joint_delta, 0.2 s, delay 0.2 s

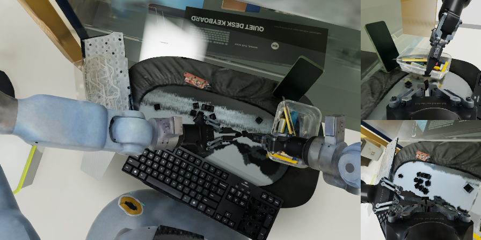R joints 19 18 -85 111 108 -27 -10, 361 -118 98, 14 72 -68, 37 -68 -64, 4. L joints -7 -45 86 -109 -58 -4 -6, 358 -92 78, 27 -84 -47, -95 -31 1, 9. Camera 179 16 1095, 18 4 -98, 24 -97 0

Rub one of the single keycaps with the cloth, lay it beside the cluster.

R500500500500501500500496 L489511497483497509499491
